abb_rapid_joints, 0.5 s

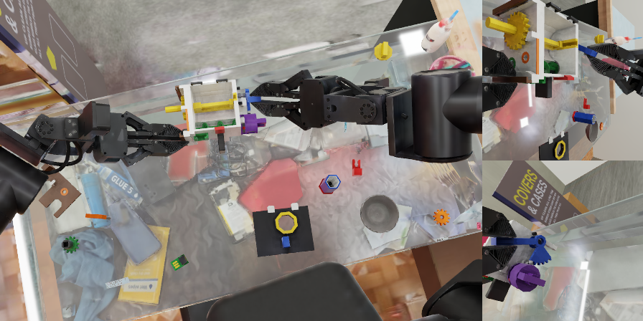R joints 45 -127 -26 -129 122 -4 3, 443 -81 112, 42 65 -63, -88 13 -45, 10. L joints -68 60 -86 -95 48 -3 -56, 412 85 63, -12 -86 -50, -99 14 0, 7. Camera 167 23 961, 20 -5 -98, -24 -97 0
T_ROB_R: MoveAbsJ [44.6,-127.3,-26.1,-128.9,122.1,-4.4,3.5], vmax, fine, tool0;
T_ROB_R: g_MoveTo 9.9;
T_ROB_L: MoveAbsJ [-67.6,60.2,-86.5,-95.3,48.4,-3.1,-55.6], vmax, fine, tool0;
T_ROB_L: g_MoveTo 7.4;

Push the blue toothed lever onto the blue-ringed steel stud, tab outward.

T_ROB_R: MoveAbsJ [45.4,-127.7,-26.6,-128.2,122.0,-3.5,2.9], vmax, fine, tool0;
T_ROB_R: g_MoveTo 0.0;
T_ROB_L: g_MoveTo 0.0;
